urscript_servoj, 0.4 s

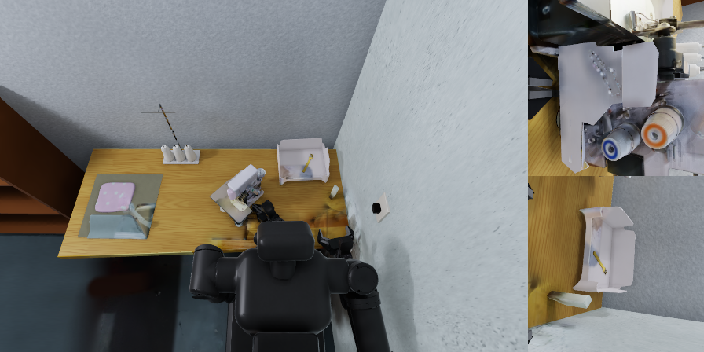R joints 68 -10 -7 -148 -8 2 3, 253 -229 158, 95 14 -29, 16 -99 2, 107. L joints 1 2 -43 -92 24 0 86, 390 103 18, 65 62 -45, 69 -73 -1, 5. Camera -155 39 1379, 47 2 -88, 1 -100 -1
servoj([1.1855, -0.1698, -0.1167, -2.5796, -0.1369, 0.0375, 0.0564]) # right
rq_move(0) # right
servoj([0.0098, 0.0318, -0.7458, -1.6032, 0.4135, 0.0007, 1.4980]) # left
rq_move(243) # left

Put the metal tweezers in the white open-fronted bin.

servoj([0.0559, 0.0396, -0.7849, -1.6450, 0.3906, -0.0079, 1.5141]) # left
rq_move(255) # left
